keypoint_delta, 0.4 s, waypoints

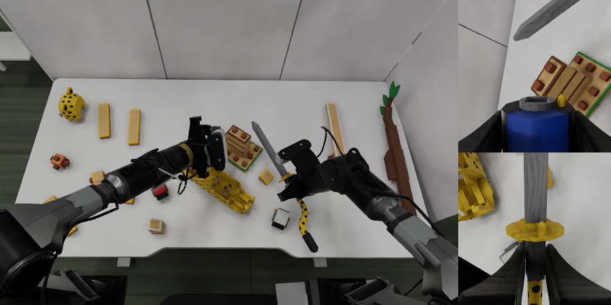R 169 702 246, -21 96 20, 86 8 51, 16. L -22 665 353, 51 60 61, 12 65 -75, 52. Camera 856, 1 90 43, 100 -2 0

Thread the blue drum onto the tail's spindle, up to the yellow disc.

R494497476467482509438486495 L506483537519438545537480472
